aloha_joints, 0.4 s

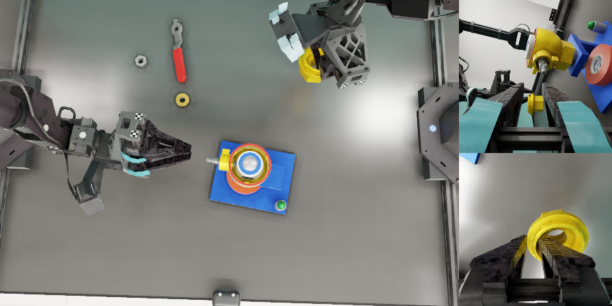R joints -26 1 29 16 64 -51, 88 -168 107, -25 5 -97, 92 32 -22, 14. L joints -15 10 63 -10 -71 77, -77 75 149, -11 -99 -3, -27 6 -96, 20. Camera -194 5 811, 18 -1 -98, 3 -100 1
[-0.268, 0.178, 1.093, -0.176, -1.247, 1.346, 0.33, -0.449, 0.019, 0.499, 0.275, 1.124, -0.888, 0.23]

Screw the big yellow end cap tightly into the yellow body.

[-0.199, 0.002, 1.044, -0.177, -1.032, 1.703, 0.32, -0.491, -0.014, 0.369, 0.590, 1.292, -0.870, 0.00]
